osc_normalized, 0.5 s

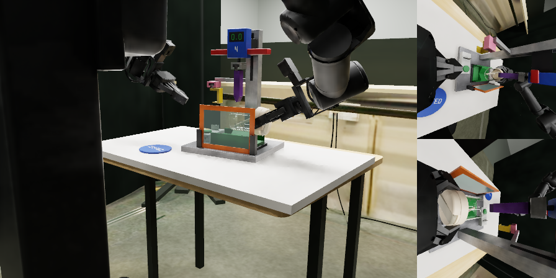R 339 -126 99, -16 86 -49, 98 18 0, 84. L 301 159 152, 21 -79 -58, -97 -26 1, 0. Camera -553 -718 276, 73 65 -21, 67 -75 0

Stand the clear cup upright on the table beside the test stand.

[0.087, -0.357, 0.108, -0.026, -0.112, 0.117, -0.28, 0.000, 0.000, 0.000, 0.000, 0.000, 0.000, 1.00]
